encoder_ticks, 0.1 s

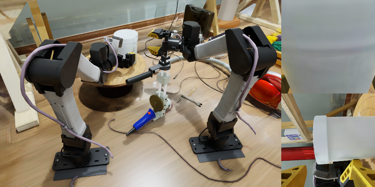R joints 11 89 52 34 -51 89, 395 -53 267, 47 88 -4, -5 -1 -100, 53. L joints -18 90 38 50 18 1, 413 73 212, 81 -58 -4, -58 -81 -1, 93. Camera -339 86 615, 74 -10 -67, -13 -99 0
2173,3065,2637,2433,1471,3059,53,1839,3077,2480,2616,2248,2060,93

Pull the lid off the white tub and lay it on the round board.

2191,3080,2665,2438,1493,3063,52,1838,3099,2506,2603,2242,2051,94
